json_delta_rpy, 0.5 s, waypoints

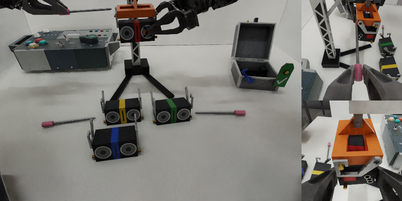R 363 6 186, -15 93 -35, 99 16 1, 54. L 359 217 228, 17 -89 -43, -98 -17 -6, 11. Camera -108 0 315, 79 2 -61, 1 -100 -2

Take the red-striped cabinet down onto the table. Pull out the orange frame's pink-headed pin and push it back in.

{"right": {"position": {"x": -3.3, "y": -0.9, "z": 0.7}, "rotation": {"roll": -0.5, "pitch": 3.1, "yaw": -0.1}, "grip": 0.19}, "left": {"position": {"x": 4.0, "y": 2.0, "z": -0.9}, "rotation": {"roll": 0.7, "pitch": 0.0, "yaw": -0.4}, "grip": 0.05}}
